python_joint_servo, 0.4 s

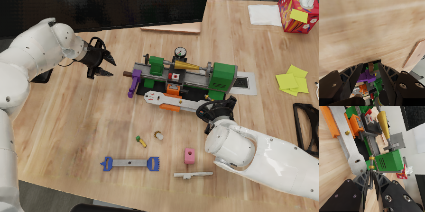R joints -30 -32 -4 -120 45 53 -37, 468 -168 124, 80 1 -60, 56 -40 73, 8. L joints 3 -61 44 -34 125 26 52, 594 239 100, 25 -48 -84, 94 -8 33, 39. Camera 81 -15 802, 47 6 -88, 13 -99 0
right.servo_j([-0.532, -0.556, -0.069, -2.099, 0.788, 0.932, -0.646])
right.gripper.move(0.008)
left.servo_j([0.046, -1.057, 0.765, -0.585, 2.185, 0.459, 0.903])
left.gripper.move(0.039)

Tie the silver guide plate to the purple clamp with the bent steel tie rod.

right.servo_j([-0.543, -0.842, -0.241, -2.031, 0.501, 1.017, -0.827])
right.gripper.move(0.000)
left.gripper.move(0.040)
